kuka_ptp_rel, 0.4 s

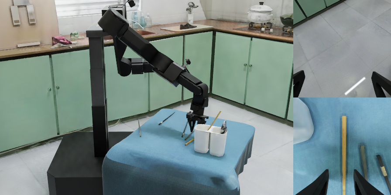R joints -50 -6 -75 -43 -34 -68 -14, 549 -355 53, -15 -21 -96, -78 63 -2, 35. L joints 6 -8 0 86 0 0 -36, 604 268 160, 82 9 -56, 0 -99 -15, 99. Torso joints 115. Base. Camera 261 -2027 856, 2 94 -34, 100 -2 0

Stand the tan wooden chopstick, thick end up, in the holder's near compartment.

R: PTP_REL {A1 0.00, A2 2.66, A3 -2.91, A4 6.49, A5 -2.01, A6 4.08, A7 -3.85}
R: GRIP(37.6)
